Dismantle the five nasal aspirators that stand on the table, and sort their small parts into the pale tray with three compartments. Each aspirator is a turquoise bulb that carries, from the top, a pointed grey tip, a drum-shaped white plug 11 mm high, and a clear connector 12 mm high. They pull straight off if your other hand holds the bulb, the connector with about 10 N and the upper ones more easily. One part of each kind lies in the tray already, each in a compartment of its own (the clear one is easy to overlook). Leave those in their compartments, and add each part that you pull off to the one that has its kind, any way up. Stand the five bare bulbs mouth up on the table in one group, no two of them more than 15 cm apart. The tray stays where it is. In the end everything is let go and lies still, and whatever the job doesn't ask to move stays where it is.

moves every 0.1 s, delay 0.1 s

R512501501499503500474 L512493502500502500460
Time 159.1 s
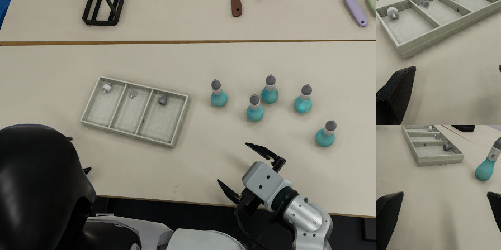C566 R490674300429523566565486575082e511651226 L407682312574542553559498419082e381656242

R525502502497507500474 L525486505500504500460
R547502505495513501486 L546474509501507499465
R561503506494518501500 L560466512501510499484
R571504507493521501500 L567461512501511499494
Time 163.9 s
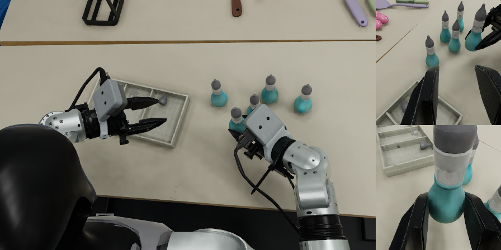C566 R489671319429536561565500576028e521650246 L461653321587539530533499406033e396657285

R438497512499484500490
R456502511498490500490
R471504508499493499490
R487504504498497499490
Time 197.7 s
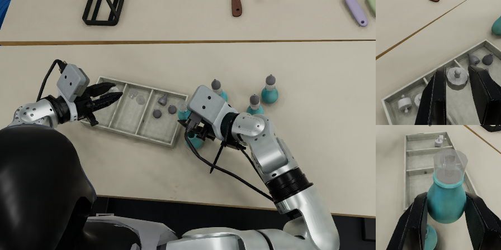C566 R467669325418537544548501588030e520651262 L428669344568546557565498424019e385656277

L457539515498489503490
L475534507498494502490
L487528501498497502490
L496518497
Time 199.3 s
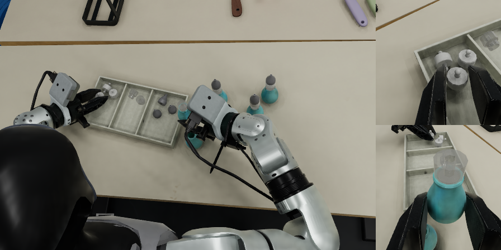C566 R467669325418537544548501588030e520651262 L418682348560550562572499430019e385657274

hold
L499500500500500500515
L499500500500500500515
L499500500500500500512
L499499500
L502488497501501500500
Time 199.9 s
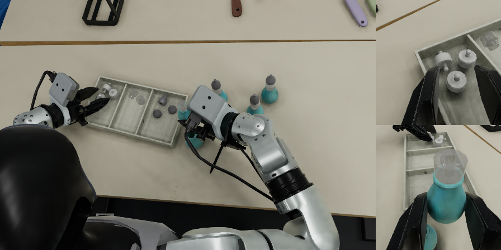C566 R467669325418537544548501588030e520651262 L417682348560550562572499430033e385657274

L505477493501502499500
L528471483501508498500
L547471474502514496500
L561474468502518496500
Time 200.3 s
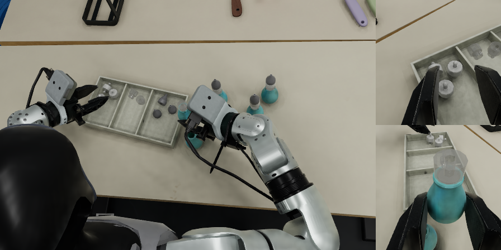C566 R467669325418537544548501588030e520651262 L422674345564549560568500427033e384657273

L565477465502519496500
L566478465501518496500
L567474466502519495500
L566475468502519496500
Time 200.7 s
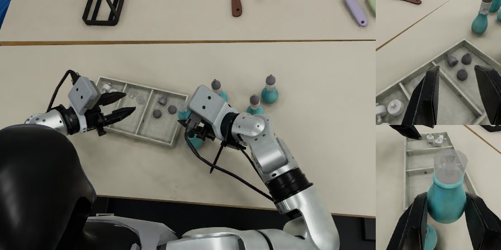C566 R467669325418537544548501588030e520651262 L442666333577544546552499414033e388658275

L564478470502518496500
L558486484501513498500
L552493496500508499500
L537501505499503501500
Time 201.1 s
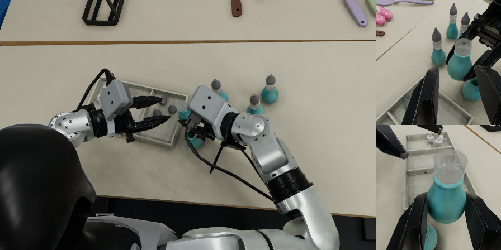C566 R467669325418537544548501588030e520651262 L466658324588537531534499406033e397659283

L526505507
L514503505
L509500502
L505499500
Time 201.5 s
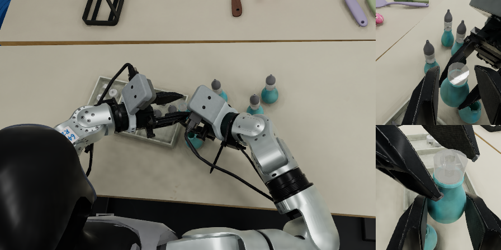C566 R467669325418537544548501588030e520651262 L471659325587539531534498406033e403659286

L504498500
L504497500
L503498500
L502499500
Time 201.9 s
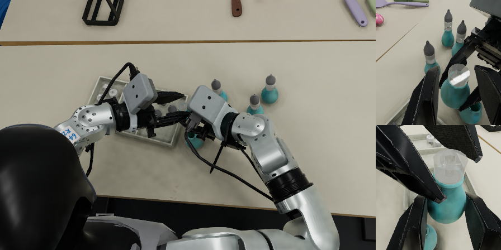C566 R467669325418537544548501588030e520651262 L472659326587539531534499406033e403658287

hold
hold
hold
L500500500500500500467
